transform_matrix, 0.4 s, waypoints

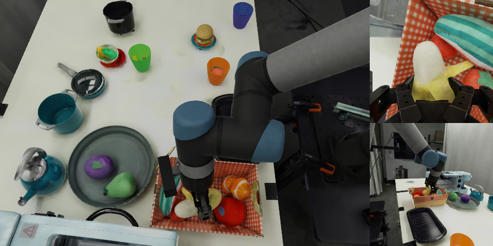R 463 163 89, -11 36 -93, 27 -89 -38, 48. Camera 499 274 750, 2 -46 -89, -100 -7 1
matrix: 0.955 0.273 -0.112 0.463 0.295 -0.885 0.360 0.163 -0.001 -0.377 -0.926 0.089; gripper: 0.048

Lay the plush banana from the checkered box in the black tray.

matrix: 0.968 0.217 -0.123 0.444 0.247 -0.900 0.359 0.148 -0.033 -0.378 -0.925 0.199; gripper: 0.008
